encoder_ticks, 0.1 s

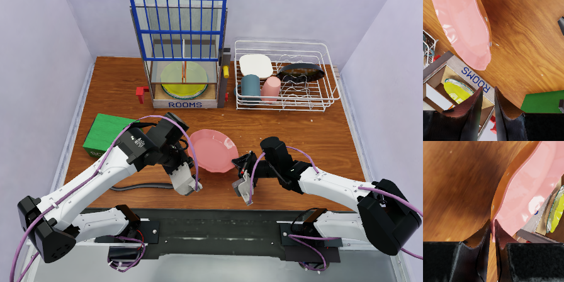R joints 40 73 27 4 -30 -95, 223 -46 78, 18 80 -58, 43 46 77, 4. L joints -45 64 63 -63 6 102, 204 133 187, 25 -40 -88, -48 74 -48, 14. Camera -168 68 934, 49 -3 -87, 1 -100 5
2504,2874,2356,2094,1703,968,4,1540,2774,2770,1333,2116,3207,14

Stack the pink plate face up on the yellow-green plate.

2512,2881,2358,2111,1670,964,0,1533,2776,2761,1318,2126,3207,13
